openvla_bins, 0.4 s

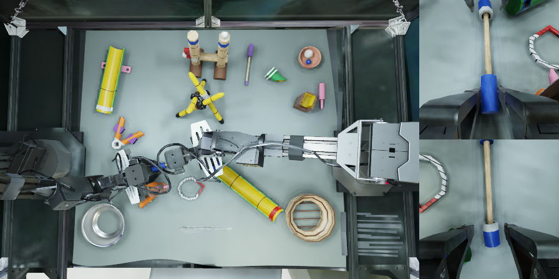R -26 38 824, -25 14 96, -30 -95 6, 37. L -156 85 838, 71 -17 68, 30 95 -7, 17. Camera 854, 0 -7 -100

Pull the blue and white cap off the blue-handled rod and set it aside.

127 129 136 128 128 128 160 128 128 128 128 128 128 1
